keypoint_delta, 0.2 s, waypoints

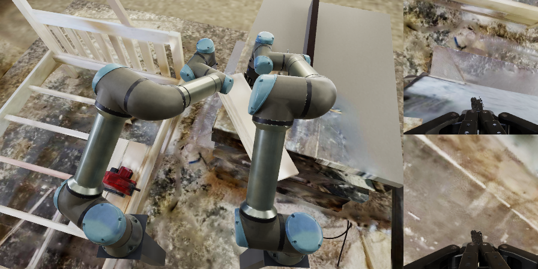R 246 966 884, -9 99 -7, 31 -4 -95, 0. L 53 968 896, 12 98 12, 9 -13 99, 0. Camera 987, 0 85 53, 100 0 0

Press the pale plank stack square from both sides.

R495502515498500500498500500 L501499496496500494499499503
